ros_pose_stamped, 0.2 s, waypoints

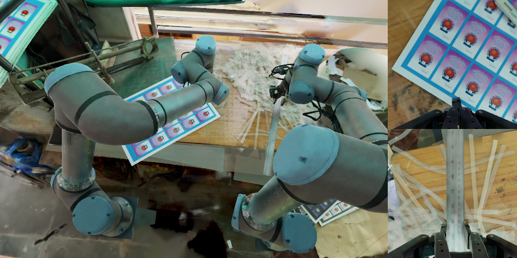R 540 -345 104, -1 0 -100, 21 98 0, 30. L 598 8 56, 0 1 -100, 39 92 0, 0. Camera 17 9 965, 38 2 -92, 8 -100 1
right_pose: {position: {x: 0.5399, y: -0.3451, z: 0.1040}, orientation: {x: -0.105, y: -0.994, z: 0.001, w: 0.004}}
right_gripper: {position: 0.0303}
left_pose: {position: {x: 0.5978, y: 0.0085, z: 0.0563}, orientation: {x: -0.200, y: -0.980, z: -0.003, w: 0.002}}
left_gripper: {position: 0.0000}

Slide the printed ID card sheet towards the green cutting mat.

right_pose: {position: {x: 0.5397, y: -0.3450, z: 0.1038}, orientation: {x: -0.105, y: -0.994, z: 0.001, w: 0.003}}
right_gripper: {position: 0.0002}
left_pose: {position: {x: 0.4954, y: -0.0261, z: 0.0551}, orientation: {x: -0.001, y: -1.000, z: -0.002, w: 0.002}}
